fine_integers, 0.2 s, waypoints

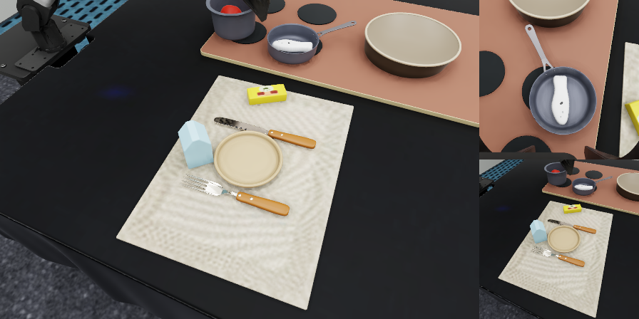R 507 176 108, 56 12 -82, 24 -97 2, 60. Camera 731 -447 468, -25 52 -82, 92 40 -2
50696,17647,10815,-29226,-3723,-9229,5951

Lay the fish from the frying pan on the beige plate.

52736,17635,10459,-28456,-4036,-10315,5907
